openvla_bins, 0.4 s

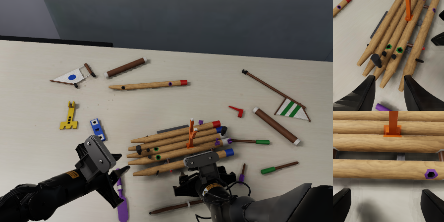R 86 175 733, -18 -16 97, 97 -18 15, 76. L -113 130 635, 55 -12 82, 61 73 -30, 30. Camera 734, 0 -55 -83

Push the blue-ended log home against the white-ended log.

129 127 127 127 128 128 197 109 126 115 125 134 105 79
